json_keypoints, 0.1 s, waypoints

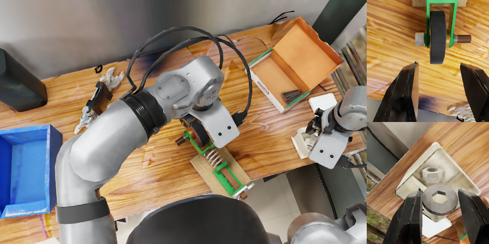R 180 -316 63, 0 1 -100, 68 73 0, 35. L 274 -64 120, 0 1 -100, -34 94 1, 42. Camera 87 15 698, 30 -8 -95, -27 -96 0
{"right": {"points": [179.8, -317.0, 182.8, 160.6, -336.5, 62.7, 198.5, -296.2, 62.9]}, "left": {"points": [274.0, -64.9, 239.9, 263.1, -34.8, 120.2, 284.4, -93.0, 119.7]}}

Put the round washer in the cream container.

{"right": {"points": [176.4, -318.5, 176.7, 169.5, -326.0, 56.8, 183.3, -311.5, 56.7]}, "left": {"points": [274.8, -64.6, 240.1, 263.4, -34.5, 120.4, 284.5, -92.6, 119.7]}}
